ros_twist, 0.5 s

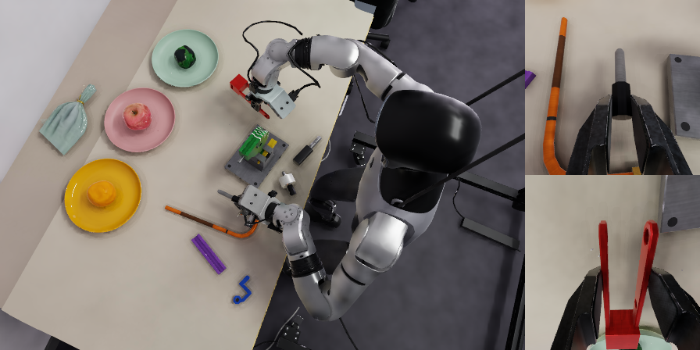R 349 -136 54, 5 -2 -100, 32 95 0, 35. L 291 126 50, 83 -5 -55, -5 -100 1, 15. Camera 153 304 972, 12 -27 -96, -91 -40 0

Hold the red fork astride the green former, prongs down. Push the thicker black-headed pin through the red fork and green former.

right_twist: {linear: {x: -0.016, y: 0.035, z: 0.106}, angular: {x: 0.16, y: -0.41, z: 0.07}}
right_gripper: {position: 0.000}
left_twist: {linear: {x: 0.000, y: 0.000, z: 0.000}, angular: {x: 0.01, y: 0.00, z: 0.00}}
left_gripper: {position: 0.000}
